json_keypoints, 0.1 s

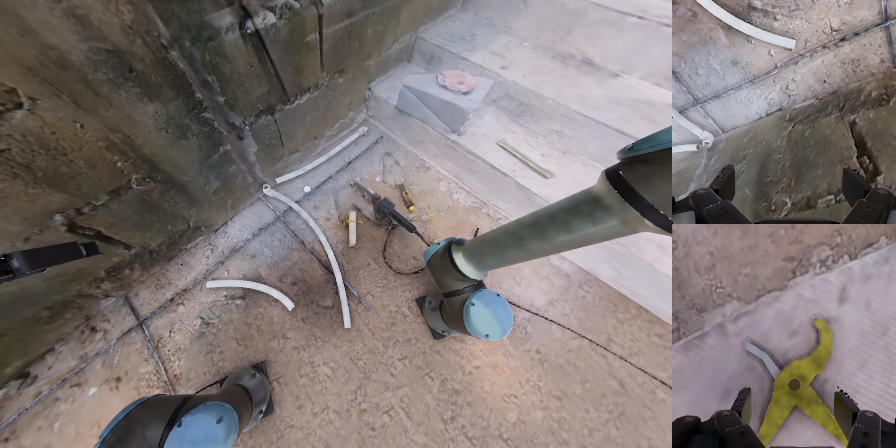R 108 -955 231, 0 1 -100, 100 0 0, 69. L 373 403 441, 50 -1 -87, 2 100 0, 87. Camera 150 0 753, 37 -13 -92, -34 -94 0
{"right": {"points": [107.8, -956.3, 350.9, 63.2, -954.8, 230.9, 152.5, -955.1, 230.9]}, "left": {"points": [313.2, 404.5, 545.3, 374.2, 456.6, 441.2, 371.6, 349.2, 441.4]}}

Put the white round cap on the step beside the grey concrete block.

{"right": {"points": [114.4, -954.3, 351.5, 69.3, -954.0, 231.5, 159.3, -953.3, 231.5]}}
